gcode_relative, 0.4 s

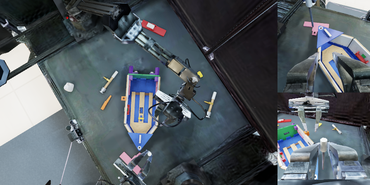R -64 -215 212, 91 26 -32, 28 -96 4, 13. L 36 -137 169, -79 -32 -52, -39 92 3, 24. Camera -4 -55 863, 5 8 -100, 85 -52 0

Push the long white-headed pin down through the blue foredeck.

T1 G91 G1 X-20.9 Y6.4 Z-4.4 A1.6 B-3.8 C-0.7 S0.0
T2 G91 G1 X0.0 Y0.0 Z0.0 A0.0 B0.0 C0.0 S24.2
